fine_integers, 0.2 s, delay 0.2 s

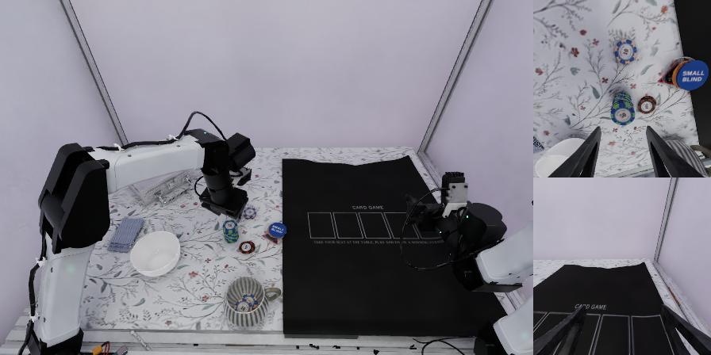R 378 -397 129, 99 7 -14, 6 -100 -2, 95. L 341 120 99, 12 -5 -99, -41 -91 0, 56. Camera -153 1 680, 74 3 -67, 2 -100 -2
37758,-39719,12857,-23338,-602,-20208,9460,34081,12023,9920,30441,-6449,2048,5553

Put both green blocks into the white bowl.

37760,-39718,12862,-23325,-602,-20222,9460,33620,12303,9925,30630,-6309,1834,5614
